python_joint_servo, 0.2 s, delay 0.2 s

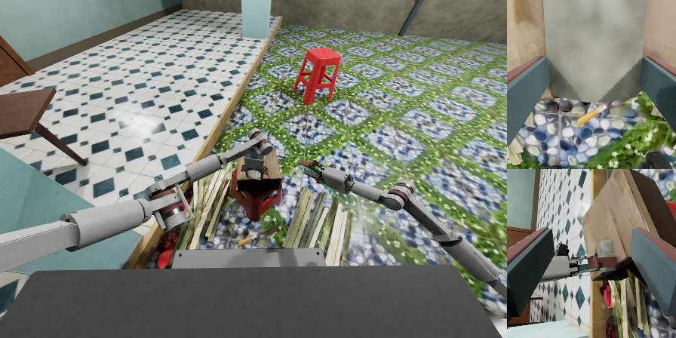R joints 117 -40 -123 -113 55 37 75, 564 -228 533, 72 56 -41, -12 -48 -87, 55. L joints -131 -111 149 -55 -19 88 -50, 631 -26 375, 14 -3 -99, -16 -99 0, 65. Torso joints 151. Base. Camera 117 0 1095, 61 -2 -79, -2 -100 2
right.servo_j([2.043, -0.694, -2.145, -1.964, 0.960, 0.650, 1.301])
right.gripper.move(0.055)
left.servo_j([-2.287, -1.929, 2.606, -0.955, -0.338, 1.528, -0.872])
left.gripper.move(0.065)
torso.move(0.151)
base.move(0.000, 0.000, 0.000)

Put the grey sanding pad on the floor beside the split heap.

right.gripper.move(0.056)
left.servo_j([-2.267, -1.928, 2.607, -0.987, -0.317, 1.549, -0.942])
left.gripper.move(0.050)
base.move(0.000, 0.000, -0.001)
